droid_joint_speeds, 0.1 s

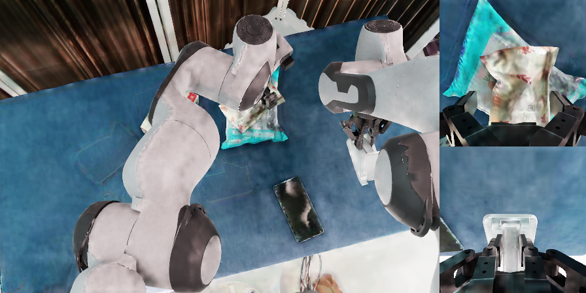R joints -6 48 -7 -107 -2 126 -58, 459 -391 122, -51 -1 -86, 3 -100 0, 19. L joints -20 75 -19 -58 19 131 -19, 645 -156 115, -2 -7 -100, -90 -44 4, 85. Camera 252 17 1245, 23 -5 -97, -21 -98 0

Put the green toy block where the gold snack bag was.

[0.00, 0.00, 0.00, 0.00, 0.00, 0.00, 0.00, 1.00, 0.18, -0.59, 0.04, -1.06, 0.00, 0.50, -0.42, 0.00]
